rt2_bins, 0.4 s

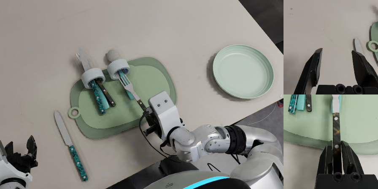R 242 -49 55, 74 21 -64, 18 -98 -10, 12. L 291 283 102, 86 -7 -51, -7 -100 1, 45. Camera 86 39 675, 34 -14 -93, -38 -92 0

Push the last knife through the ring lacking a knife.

0 128 128 128 128 128 128 255 119 120 124 128 131 128 116
